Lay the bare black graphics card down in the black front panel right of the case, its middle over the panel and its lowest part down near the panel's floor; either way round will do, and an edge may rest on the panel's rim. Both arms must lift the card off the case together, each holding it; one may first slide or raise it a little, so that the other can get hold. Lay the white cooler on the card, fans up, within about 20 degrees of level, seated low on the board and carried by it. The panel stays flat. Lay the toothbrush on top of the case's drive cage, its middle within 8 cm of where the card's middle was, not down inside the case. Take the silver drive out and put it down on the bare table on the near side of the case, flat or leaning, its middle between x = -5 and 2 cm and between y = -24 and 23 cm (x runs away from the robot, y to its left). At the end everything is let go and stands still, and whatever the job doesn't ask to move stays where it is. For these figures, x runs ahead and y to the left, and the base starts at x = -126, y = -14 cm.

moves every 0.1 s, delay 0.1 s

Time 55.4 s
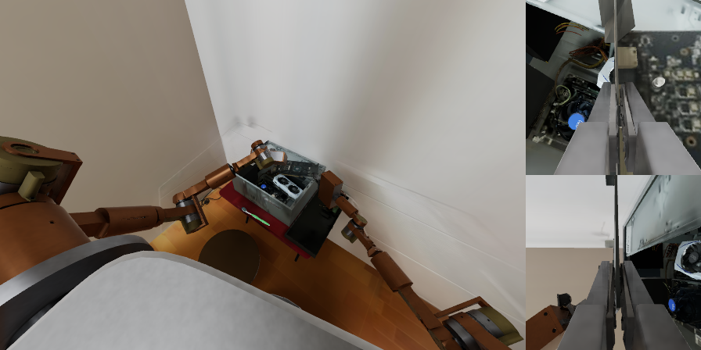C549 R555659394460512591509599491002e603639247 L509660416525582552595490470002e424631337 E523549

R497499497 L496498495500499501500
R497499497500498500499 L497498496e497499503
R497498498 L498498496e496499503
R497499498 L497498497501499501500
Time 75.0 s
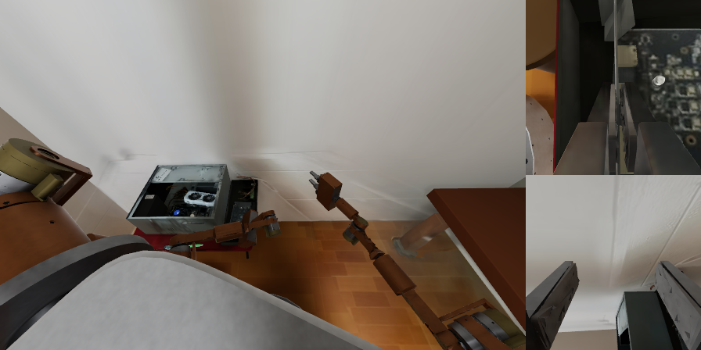C548 R551661391454510588508599493044e605642247 L458720344443582504508501600002e426646303 E523549

L500504499
L500504500
L500504500
L500503499
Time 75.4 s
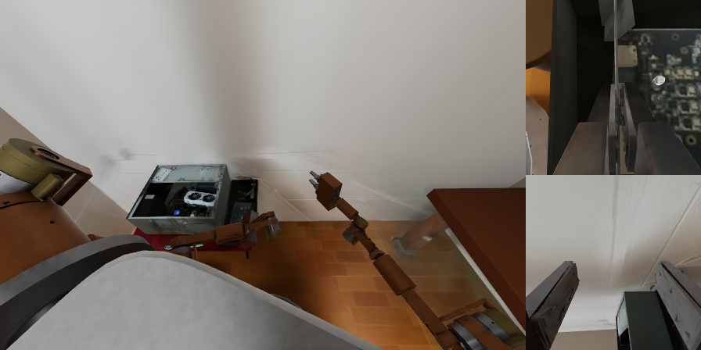C548 R551661391454510588508599493044e605642247 L457722343442582504508501600002e427646302 E523549

L500503500
L500502500
hold
L500500500500500500516
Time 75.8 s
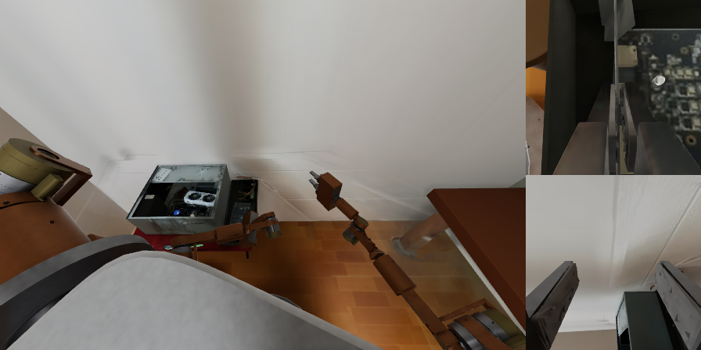C548 R551661391454510588508599493044e605642247 L458723344442582504508500600002e427646302 E523549

L500500500500500500516
hold
hold
hold
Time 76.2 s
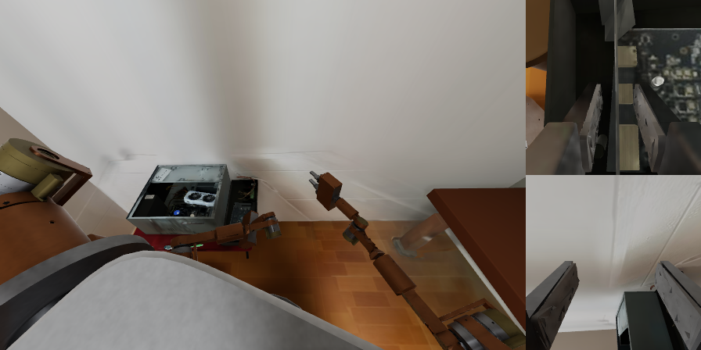C548 R551661391454510588508599493044e605642247 L458723344442582504508500600017e427645302 E523549

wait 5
L501496500
L503492500
L504489499
L505488500
L505487500
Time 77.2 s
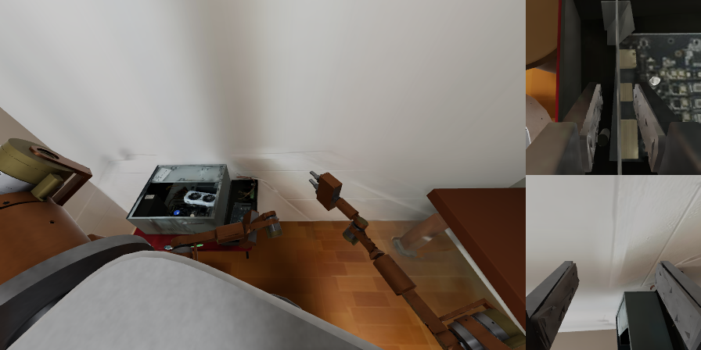C548 R551661391454510588508599493044e605642247 L459719343442581504508501600017e427645302 E523549

L505488500
L503489497500501500500
L501488495500502500500
L500488495501503500500
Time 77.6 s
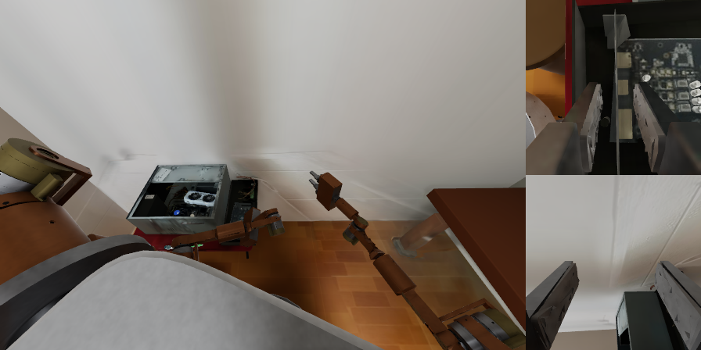C548 R551661391454510588508599493044e605642247 L460713342442581505509501600017e428645301 E523549

L501488495501503500500
L500490495500502500500
L499491493500504500508
L497491491500505500508
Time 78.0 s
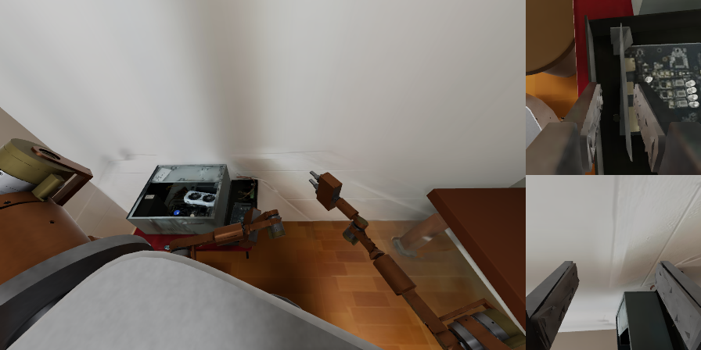C548 R551661391454510588508599493044e605642247 L461709340443582509515500599023e426646299 E523549

L497491491500505500500
L497490491501505500500
L496490491501505500500
L496491491500505501500
